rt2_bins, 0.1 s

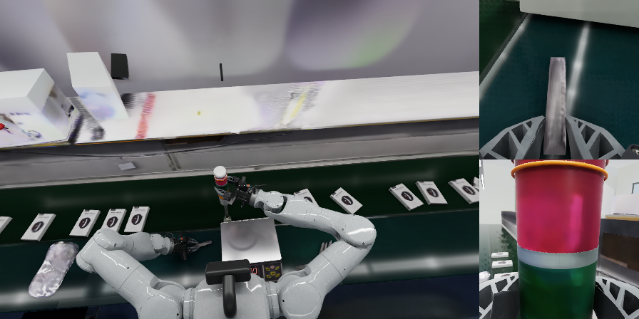R 447 34 409, 47 88 2, 88 -47 2, 51. L 314 206 17, 17 -69 -71, -97 -24 0, 16. Camera -74 -43 1198, 64 -2 -77, -7 -100 -3

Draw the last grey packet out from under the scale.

0 129 128 127 127 129 128 227 128 129 128 128 128 128 255
